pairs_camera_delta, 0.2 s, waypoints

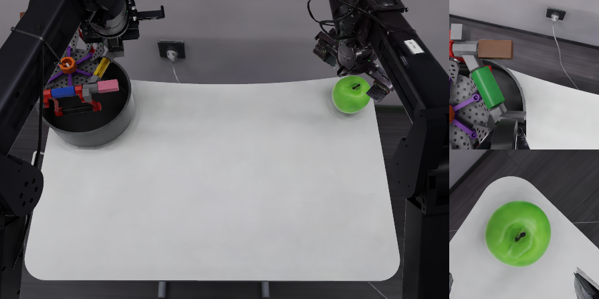R 255 -144 860, 25 21 94, 69 65 -33, 87. L -194 -206 749, -18 -6 98, 97 -14 17, 12. Camera 841, 2 -42 -91

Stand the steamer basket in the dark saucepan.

R: position x=+5 y=+6 z=+6 rotation rx=-2.2 ry=-1.1 rz=+3.3 grip=+1 | L: position x=+0 y=+0 z=+0 rotation rx=-0.1 ry=+0.1 rz=+0.0 grip=-12
